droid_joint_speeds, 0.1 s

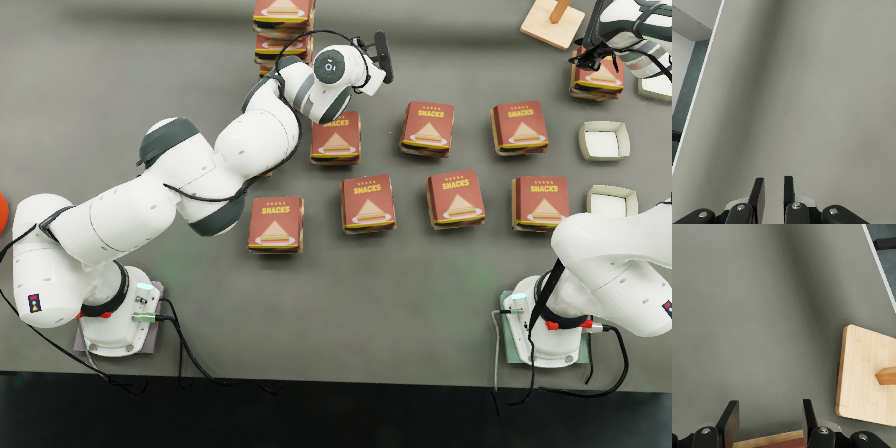R joints -52 24 38 -121 19 157 -110, 653 -637 171, 40 27 -88, 90 -29 32, 48. L joints -75 62 38 -78 -31 167 45, 635 -83 130, 60 -28 -75, -80 -25 -55, 18. Camera -222 -20 1242, 33 1 -94, 3 -100 0

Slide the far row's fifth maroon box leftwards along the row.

[-0.07, 0.13, -0.11, 0.16, -0.03, -0.06, -0.15, 0.46, -0.03, 0.00, 0.02, -0.04, -0.06, 0.03, 0.03, 0.80]
